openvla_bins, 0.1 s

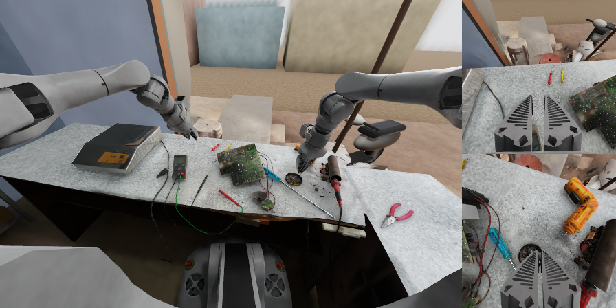R 321 74 785, -3 68 73, 99 -9 13, 7. L -189 -82 829, 15 33 93, 96 16 -21, 31. Base. Camera 573, 1 -81 -59

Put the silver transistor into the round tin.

118 130 126 128 131 130 5 128 128 128 128 128 128 69 128 128 128
